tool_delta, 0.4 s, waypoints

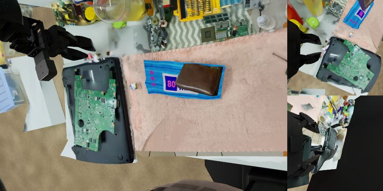R 255 598 72, -34 57 75, 91 0 41, 92. L -684 818 0, 12 97 -22, -86 -1 -51, 33. Camera 849, -50 85 -13, 86 51 0

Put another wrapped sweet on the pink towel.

L499497522501500500499
